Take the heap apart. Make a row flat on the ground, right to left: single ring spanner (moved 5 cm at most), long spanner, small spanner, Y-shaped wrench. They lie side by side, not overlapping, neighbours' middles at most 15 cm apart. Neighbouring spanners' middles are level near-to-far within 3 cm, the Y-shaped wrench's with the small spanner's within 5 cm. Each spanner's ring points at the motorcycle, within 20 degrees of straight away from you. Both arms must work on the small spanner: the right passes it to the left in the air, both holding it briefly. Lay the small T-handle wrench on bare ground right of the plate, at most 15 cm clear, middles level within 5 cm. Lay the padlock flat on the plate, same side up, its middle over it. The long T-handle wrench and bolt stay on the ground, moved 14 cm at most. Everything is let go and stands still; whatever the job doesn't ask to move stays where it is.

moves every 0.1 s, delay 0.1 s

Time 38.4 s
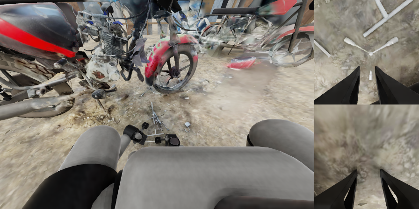C546 R523686314500600499503501600044e573607250 L472670320512596523589500454027e438600240

R493501503500502499505
R493501502
R492501502499501500506
R494502503499501500506
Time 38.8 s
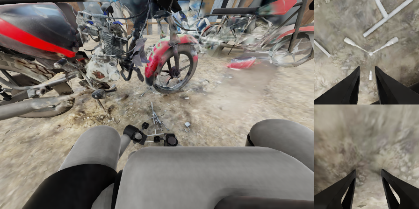C546 R520685315500600499505501600050e571608251 L472670320512596523589500454027e438600240

R495501503
R495501503500502500500
R494502503
R494502502
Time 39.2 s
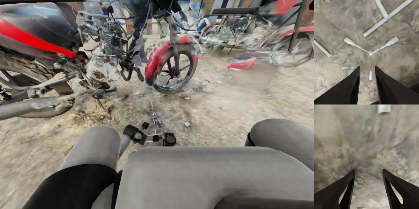C546 R519686316500600499506501600052e569608252 L472670320512596523589500454027e438600240

R494501503
R494501504500502499500
R494501503
R495501501
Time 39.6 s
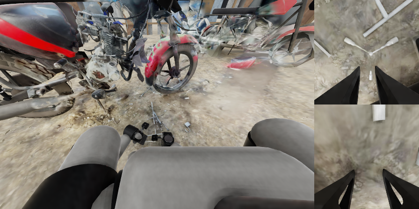C546 R517686318500600499507501600052e566608253 L472670320512596523589500454027e438600240

R498502500
R500504499
R500504499
R499503499
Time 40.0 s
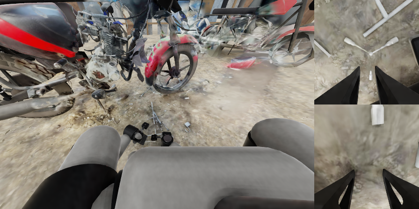C546 R516686318500600499508501600052e565608253 L472670320512596523589500454027e438600240

R499503500
R499504500
R499504500
R500505500
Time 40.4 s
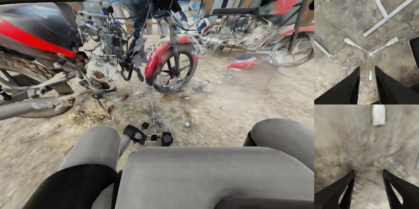C546 R516686318500600498508502600052e565608253 L472670320512596523589500454027e438600240

R500505500
R501505500
R500500500
hold
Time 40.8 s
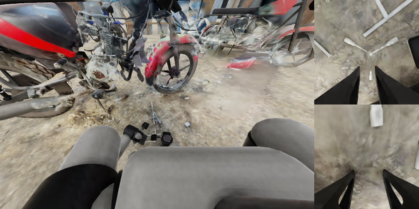C546 R515686318500600499508501600052e565608254 L472670320512596523589500454027e438600240

hold
R500502499
R500500499
R500497499
R498498500500499500500
R495499503500498500500
R496501503
R495502503500497500500
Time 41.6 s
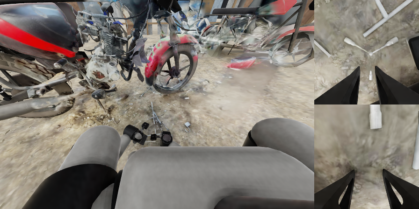C546 R515685319500600499507501600052e565608254 L472670320512596523589500454027e438600240

R492501503500497500500
R493501503
R492500503500497500500
R492501503500496500500
